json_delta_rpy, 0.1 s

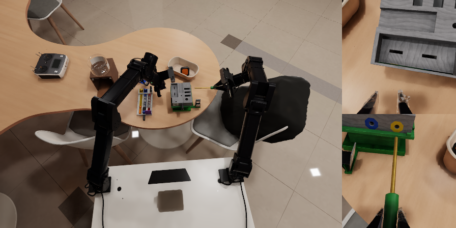R 456 -289 77, 8 83 -55, 100 -4 8, 14. L 461 -6 114, 20 -48 -86, -98 -9 -18, 20. Camera -139 -7 927, 47 -2 -88, -7 -100 -1

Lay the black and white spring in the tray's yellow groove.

{"right": {"grip": 0.00}, "left": {"position": {"x": 1.0, "y": -1.3, "z": -2.0}, "rotation": {"roll": 0.2, "pitch": -0.3, "yaw": -1.2}, "grip": 0.21}}
